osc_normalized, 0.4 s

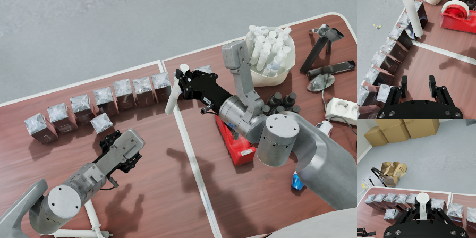R 479 -63 287, 86 41 -32, 29 -89 -36, 10. L 393 91 196, 50 -59 -64, -86 -42 -28, 38. Camera 144 56 1012, 31 -10 -94, -31 -95 0

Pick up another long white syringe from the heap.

[0.067, -0.188, 0.010, -0.107, 0.008, -0.274, 1.00, -0.077, 0.141, -0.117, 0.332, -0.061, -0.297, -0.09]
